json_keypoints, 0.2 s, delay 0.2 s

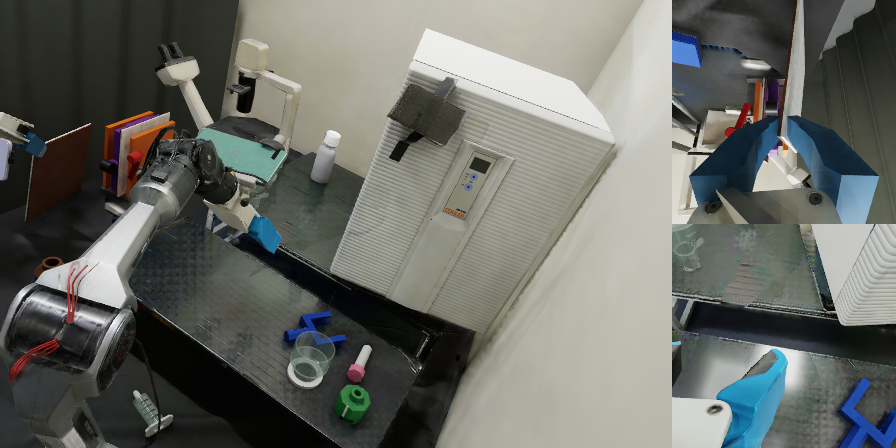R 409 -223 287, 73 -3 -68, 1 -100 6, 65. L 407 315 205, 72 8 -69, -11 99 -1, 6. Camera -253 -536 786, 83 21 -51, 40 -87 29
{"right": {"points": [321.8, -219.2, 368.6, 408.9, -180.8, 284.0, 409.9, -265.5, 289.3]}, "left": {"points": [320.1, 306.2, 287.5, 405.5, 328.0, 205.1, 408.5, 302.4, 205.4]}}

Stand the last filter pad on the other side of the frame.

{"right": {"points": [321.7, -219.2, 368.5, 408.9, -180.8, 284.1, 409.9, -265.4, 289.2]}, "left": {"points": [324.0, 306.7, 298.0, 414.0, 325.8, 220.3, 416.1, 305.9, 220.4]}}
